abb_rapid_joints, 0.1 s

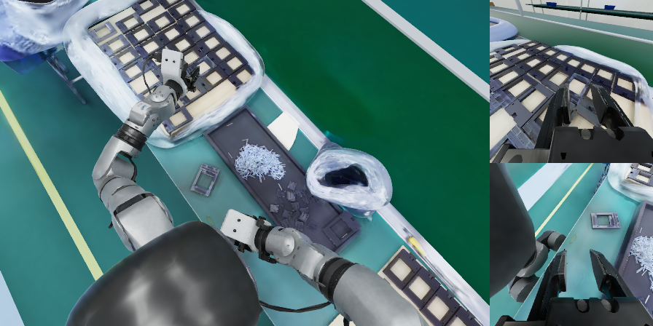R joints -124 -34 127 -32 77 -12 11, 105 69 86, -38 62 -69, 85 52 1, 34. L joints 9 59 34 6 -64 24 14, 274 480 91, 78 53 -32, 57 -82 5, 31. Camera 107 16 663, 19 25 -95, 80 -61 0
T_ROB_R: MoveAbsJ [-124.3,-33.6,127.2,-31.6,77.3,-12.4,11.4], vmax, fine, tool0;
T_ROB_R: g_MoveTo 34.1;
T_ROB_L: MoveAbsJ [9.3,58.8,33.5,6.0,-64.0,23.8,13.9], vmax, fine, tool0;
T_ROB_L: g_MoveTo 31.5;

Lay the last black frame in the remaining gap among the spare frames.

T_ROB_R: g_MoveTo 35.3;
T_ROB_L: MoveAbsJ [19.0,56.2,36.5,-1.9,-57.0,18.5,-1.4], vmax, fine, tool0;
T_ROB_L: g_MoveTo 31.0;
